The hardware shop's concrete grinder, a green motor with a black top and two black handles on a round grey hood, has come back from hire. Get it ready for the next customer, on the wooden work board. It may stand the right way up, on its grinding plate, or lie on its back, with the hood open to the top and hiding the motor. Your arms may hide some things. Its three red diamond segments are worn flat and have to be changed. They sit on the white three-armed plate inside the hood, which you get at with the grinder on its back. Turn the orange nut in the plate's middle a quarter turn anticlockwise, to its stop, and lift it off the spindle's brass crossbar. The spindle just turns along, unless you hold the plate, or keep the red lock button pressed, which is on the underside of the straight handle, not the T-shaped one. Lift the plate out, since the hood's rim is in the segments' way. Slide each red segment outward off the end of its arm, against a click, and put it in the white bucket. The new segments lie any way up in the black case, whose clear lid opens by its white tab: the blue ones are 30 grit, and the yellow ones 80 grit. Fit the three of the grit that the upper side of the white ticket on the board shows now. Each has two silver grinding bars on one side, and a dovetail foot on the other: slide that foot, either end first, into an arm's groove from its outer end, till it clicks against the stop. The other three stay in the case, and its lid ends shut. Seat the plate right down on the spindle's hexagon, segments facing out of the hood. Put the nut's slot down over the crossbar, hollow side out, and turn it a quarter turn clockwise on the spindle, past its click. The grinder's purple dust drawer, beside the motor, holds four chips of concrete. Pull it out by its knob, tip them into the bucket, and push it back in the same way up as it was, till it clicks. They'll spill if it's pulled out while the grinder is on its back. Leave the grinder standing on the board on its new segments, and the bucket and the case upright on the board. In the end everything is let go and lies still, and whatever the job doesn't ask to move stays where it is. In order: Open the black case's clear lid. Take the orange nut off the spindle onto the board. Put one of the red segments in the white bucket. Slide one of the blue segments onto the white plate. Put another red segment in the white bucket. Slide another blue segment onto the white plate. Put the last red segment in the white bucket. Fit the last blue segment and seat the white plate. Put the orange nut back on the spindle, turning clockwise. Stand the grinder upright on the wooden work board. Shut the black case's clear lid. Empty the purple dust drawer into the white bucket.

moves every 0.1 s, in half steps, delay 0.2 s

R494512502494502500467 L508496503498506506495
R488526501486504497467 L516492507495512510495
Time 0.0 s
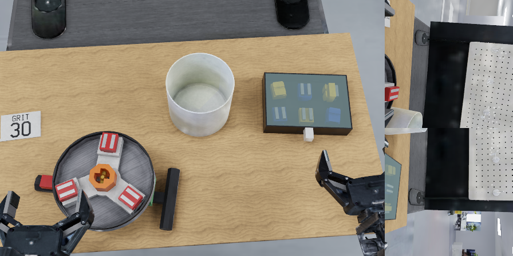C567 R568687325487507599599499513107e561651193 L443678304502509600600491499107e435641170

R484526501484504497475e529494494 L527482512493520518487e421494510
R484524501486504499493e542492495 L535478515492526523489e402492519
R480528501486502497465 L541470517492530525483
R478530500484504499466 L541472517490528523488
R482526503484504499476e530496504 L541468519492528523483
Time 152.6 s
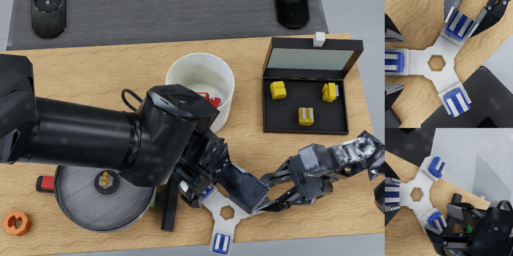C567 R531715304423559475469500595028e596641248 L506714309512599488434499425057e438607289

L470436498502470496500
L473452506504478498500
L476452500502480498500
L466442499502470498500
L471454508502478498500e455496489
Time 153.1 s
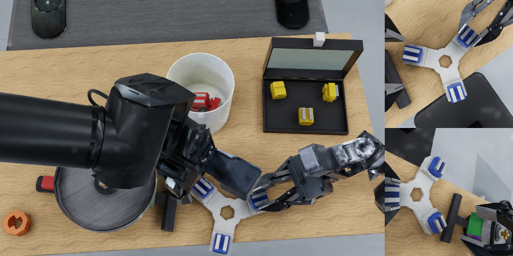C567 R531715303423559475469500595028e596641248 L501701307516598491449500414057e425603288

L474456502502478496500e455502485
L458452495502466496500
L470462502502478498500
R500480500 L472468498502480498500
R500458500 L452466494502468498500
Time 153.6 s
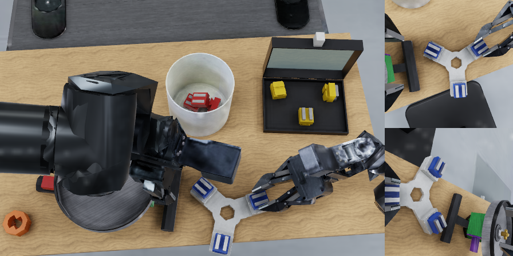C567 R531715303423559475469500595028e596641248 L492690306519598496471502404057e413602284

R498434504 L446468496502466496500
R496422504 L454476497502472496500
R496420504 L456482495500476498500
R494420504 L452486494500474498500
R492420503 L448490496502474498500
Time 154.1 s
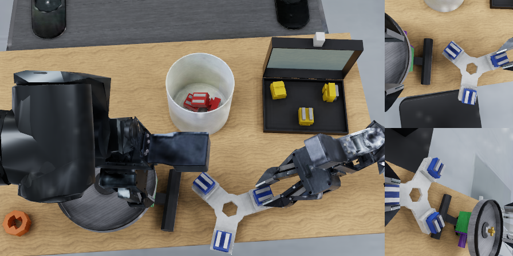C567 R532703303424559475469501595028e603636245 L481684303521598502495503400057e402605278

R490424503 L450492494502474498500e458502467
R471434508 L448494494502474498500e458496465
R453440511502496502490 L442494500502472498500
R447442512502496504490 L444496496502474498500
R439456516502496504490 L448498494502476498500
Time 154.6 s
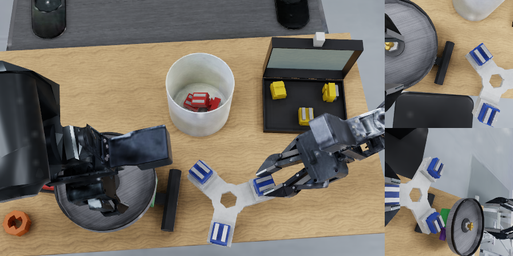C567 R529687304424560474469502595028e609631245 L469682301522597507518503402057e393607269

R429470517502494504490 L446498494502474498500e459484461
R425474516502494504490e454530531 L444498496500474498500e459474463
R427480517502494502490 L440496500502474500500
R424484518502496504490 L442496498502474500500
R422488520502496504490 L444498494502474498500
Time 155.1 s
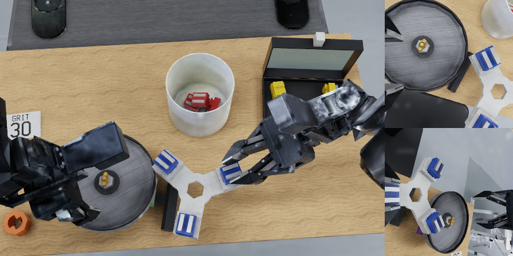C567 R513681307425559472466501594028e602635251 L456682298522597513539503408057e383607258

R430494519500496502490 L436504493502470498500
R437492515 L429510489500464498500e462468441
R443492516502496502490 L427518489500462500500e466468441
R445492516 L426526491502462500500
R443496516500496502490 L435536489500462498500
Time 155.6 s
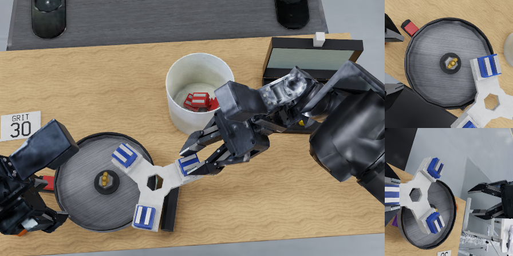C567 R496680310425559469463501593028e590640259 L441684295520596519563502422057e374602245

R441498516 L435544485500462500500
R443498514500496500490 L443552488500462500500
R449498514 L447558486498464498500
R467496510 L465538491498478500500
R473504510 L464536493500480502500
